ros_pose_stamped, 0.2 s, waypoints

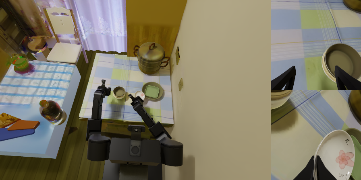R 530 13 77, 80 12 -59, 48 -71 51, 3. L 561 274 171, 78 -18 -60, -17 -98 8, 59. Camera -175 12 1317, 54 1 -84, 6 -100 3
right_pose: {position: {x: 0.5298, y: 0.0128, z: 0.0771}, orientation: {x: 0.815, y: 0.361, z: 0.436, w: 0.120}}
right_gripper: {position: 0.0032}
left_pose: {position: {x: 0.5611, y: 0.2741, z: 0.1713}, orientation: {x: 0.893, y: -0.057, z: 0.441, w: 0.073}}
left_gripper: {position: 0.0595}

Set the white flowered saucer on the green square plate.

right_pose: {position: {x: 0.5604, y: -0.0212, z: 0.0751}, orientation: {x: 0.835, y: 0.355, z: 0.396, w: 0.143}}
right_gripper: {position: 0.0000}
left_pose: {position: {x: 0.5613, y: 0.2741, z: 0.1712}, orientation: {x: 0.893, y: -0.056, z: 0.441, w: 0.073}}
left_gripper: {position: 0.0605}
